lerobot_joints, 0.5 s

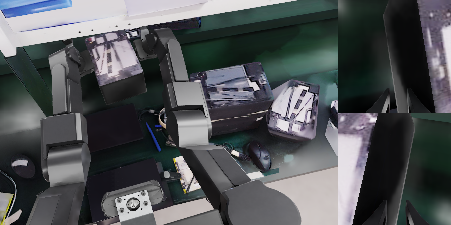R joints -61 -4 -15 -37 -6 18 73, 810 -117 163, 41 40 -82, 26 -91 -31, 19. L joints 58 7 -2 43 16 9 -75, 796 68 163, 40 -32 -86, -3 -94 34, 18. Torso joints 88. Base. Camera 85 -24 992, 48 -14 -87, -28 -96 0
{"right_j1.pos": -60.9, "right_j2.pos": -4.5, "right_j3.pos": -15.1, "right_j4.pos": -36.9, "right_j5.pos": -6.0, "right_j6.pos": 17.9, "right_j7.pos": 72.9, "right_grip.pos": 19, "left_j1.pos": 58.4, "left_j2.pos": 7.5, "left_j3.pos": -2.0, "left_j4.pos": 42.9, "left_j5.pos": 16.3, "left_j6.pos": 8.9, "left_j7.pos": -74.9, "left_grip.pos": 18, "t1.pos": 88.3, "forward.pos": 0.0, "left.pos": 0.0, "turn_left.pos": 0.0}

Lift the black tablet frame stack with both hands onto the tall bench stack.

{"right_j1.pos": -60.9, "right_j2.pos": -4.5, "right_j3.pos": -15.1, "right_j4.pos": -36.9, "right_j5.pos": -6.0, "right_j6.pos": 17.9, "right_j7.pos": 72.9, "right_grip.pos": 24, "left_j1.pos": 58.4, "left_j2.pos": 7.5, "left_j3.pos": -2.0, "left_j4.pos": 42.9, "left_j5.pos": 16.3, "left_j6.pos": 8.9, "left_j7.pos": -74.9, "left_grip.pos": 24, "t1.pos": 88.3, "forward.pos": -24.6, "left.pos": 0.5, "turn_left.pos": 0.0}
